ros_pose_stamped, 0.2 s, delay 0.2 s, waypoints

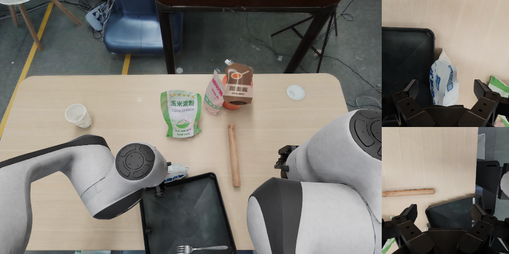R 335 -245 320, 0 -1 -100, -100 -3 0, 85. L 383 69 137, 14 2 -99, 94 31 14, 85. Camera 230 -49 882, 39 4 -92, 7 -100 -1
right_pose: {position: {x: 0.3346, y: -0.2447, z: 0.3197}, orientation: {x: 0.718, y: -0.696, z: 0.002, w: 0.003}}
right_gripper: {position: 0.0850}
left_pose: {position: {x: 0.3827, y: 0.0694, z: 0.1367}, orientation: {x: 0.586, y: 0.807, z: 0.050, w: 0.053}}
left_gripper: {position: 0.0849}

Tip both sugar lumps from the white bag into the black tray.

left_pose: {position: {x: 0.3791, y: 0.0696, z: 0.1194}, orientation: {x: 0.584, y: 0.809, z: 0.045, w: 0.052}}
